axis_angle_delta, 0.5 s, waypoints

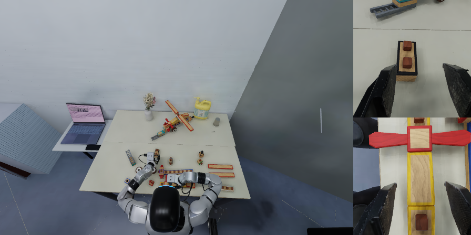R 192 -16 60, 1 44 -90, 100 -2 0, 51. L 387 137 71, 87 -17 -47, -12 -98 13, 50. Camera -57 -44 1066, 65 2 -76, 3 -100 -1

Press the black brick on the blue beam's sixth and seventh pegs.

right position: 0.0 0.0 0.0; rotation: 0.11 0.99 0.07 0.1; gripper: 5.2
left position: 1.5 0.8 -0.7; rotation: 0.98 0.13 0.12 7.5; gripper: 5.1
